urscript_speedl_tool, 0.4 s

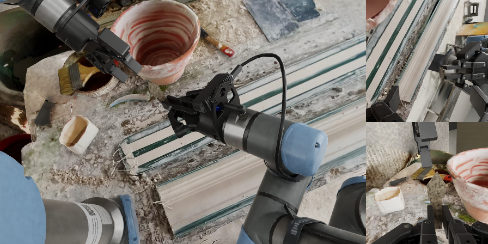R -61 523 258, -75 42 50, 60 13 79, 13. L -141 491 311, 68 61 -41, 55 -79 -26, 88. Camera 767, -5 93 37, 100 6 0

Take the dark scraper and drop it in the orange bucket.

speedl(in_tool([0.000, 0.000, 0.000, 0.00, 0.00, 0.00]), a=5) # right
rq_move(255) # right
speedl(in_tool([0.002, 0.014, 0.020, -0.04, -0.03, 0.02]), a=5) # left
rq_move(0) # left
